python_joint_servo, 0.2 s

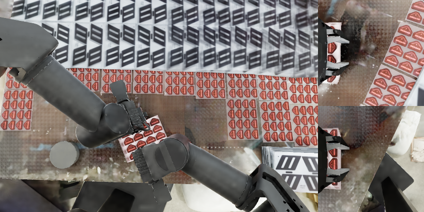R joints -46 -31 91 -107 58 -52 74, 192 -60 9, -1 -1 -100, -71 71 0, 55. L joints -83 14 -129 -113 -159 -50 34, 295 44 9, 1 1 -100, 70 -71 0, 56. Camera 279 -51 756, 14 4 -99, 37 -93 1
right.servo_j([-0.795, -0.541, 1.585, -1.875, 1.016, -0.913, 1.290])
right.gripper.move(0.055)
left.servo_j([-1.451, 0.251, -2.259, -1.980, -2.783, -0.876, 0.600])
left.gripper.move(0.056)

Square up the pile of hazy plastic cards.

right.servo_j([-0.790, -0.560, 1.584, -1.903, 1.024, -0.903, 1.295])
left.servo_j([-1.464, 0.265, -2.266, -1.979, -2.788, -0.852, 0.607])
left.gripper.move(0.055)
